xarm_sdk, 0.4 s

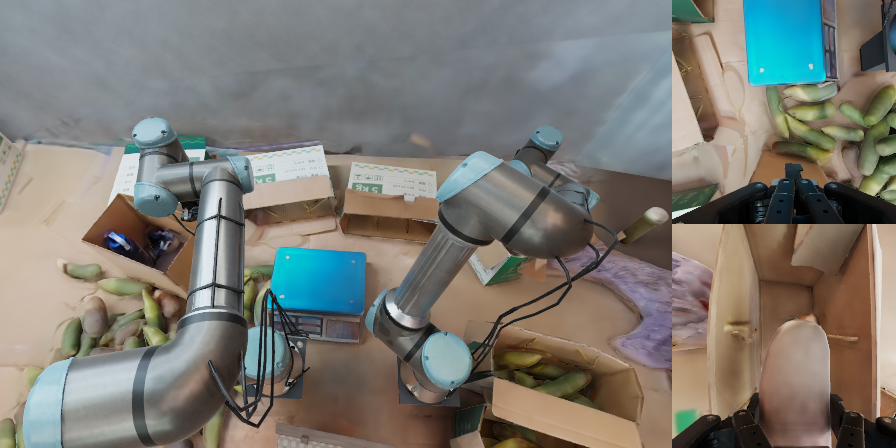R 538 -495 274, 1 0 -100, -35 94 0, 62. L 340 417 452, 0 0 -100, -99 11 0, 1. Camera -160 30 1272, 51 3 -86, 4 -100 -1
right.set_servo_cartesian([538.3, -495.2, 273.6, 179.9, 0.4, -159.5])
right.set_gripper_position(603)
left.set_servo_cartesian([339.6, 416.7, 452.2, 179.8, -0.1, -96.1])
left.set_gripper_position(6)

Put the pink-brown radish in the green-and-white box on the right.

right.set_servo_cartesian([538.4, -495.1, 238.5, 179.9, 0.2, -159.6])
right.set_gripper_position(211)
left.set_servo_cartesian([339.8, 416.7, 452.3, 179.8, -0.1, -96.1])
left.set_gripper_position(2)
